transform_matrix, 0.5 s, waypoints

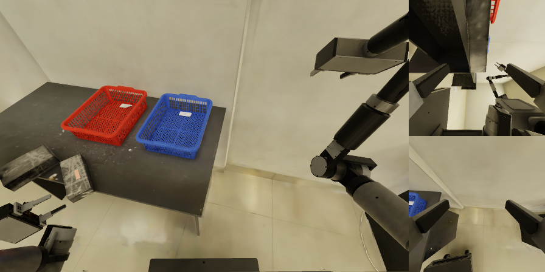R 657 -392 1084, 66 -12 -74, -18 -98 0, 82. L 386 528 743, 58 -81 -1, 0 -1 100, 82. Base. Camera 145 1 1369, 67 0 -75, -1 -100 0
right matrix: 0.733 -0.178 0.657 0.657 -0.133 -0.984 -0.118 -0.392 0.667 -0.001 -0.745 1.084; gripper: 0.082
left matrix: 0.814 0.005 0.581 0.386 0.581 -0.006 -0.814 0.528 0.000 1.000 -0.008 0.743; gripper: 0.082
base: 0.000 0.000 0.000

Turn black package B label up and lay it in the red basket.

right matrix: 0.732 -0.178 0.657 0.658 -0.134 -0.984 -0.117 -0.392 0.667 -0.002 -0.745 1.084
left matrix: 0.813 0.006 0.582 0.420 0.583 -0.006 -0.813 0.468 -0.002 1.000 -0.009 0.747
base: 0.000 0.000 -0.001
